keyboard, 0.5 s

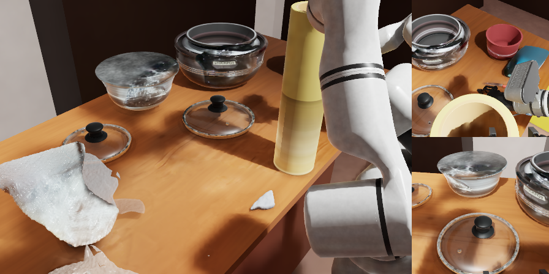R 233 471 997, -72 58 37, 46 0 89, 62. L 271 238 820, 2 76 65, 100 0 -3, 44. Camera 630, 0 55 83, 100 0 0

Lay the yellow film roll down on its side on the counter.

L> f11 w6
